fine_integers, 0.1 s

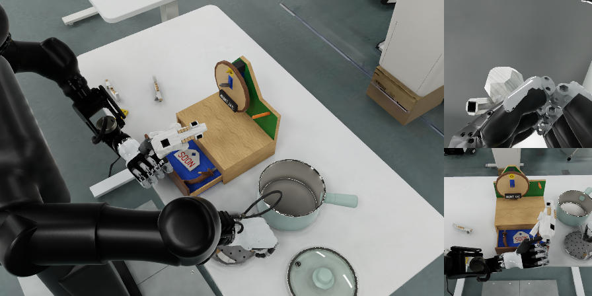R 400 -294 16, 14 48 -87, 96 -28 0, 26, tips -67 133 179, -67 174 195, -65 125 143, -84 131 130, -103 137 119. L 297 -73 208, 38 -43 81, 10 -86 -50, 16, tips 38 116 194, 42 167 209, 45 124 154, 66 127 145, 87 134 139. Camera 105 -620 998, 32 50 -81, 84 -55 0
39974,-29380,1640,-22124,-16554,-5917,2610,-6706,13257,17950,-6727,17416,19522,-6540,12511,14273,-8375,13090,13040,-10253,13725,11944,29703,-7292,20776,-5233,7318,-28011,1600,3816,11605,19440,4168,16707,20860,4543,12406,15445,6615,12708,14534,8674,13387,13912

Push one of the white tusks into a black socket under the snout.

39790,-29156,1460,-22096,-16561,-5932,2385,-6707,13251,17953,-6727,17421,19523,-6540,12511,14272,-8374,13090,13040,-10252,13724,11941,29706,-7292,20772,-5216,7328,-28021,0,3815,11596,19442,4168,16703,20859,4543,12406,15445,6615,12708,14534,8674,13387,13911
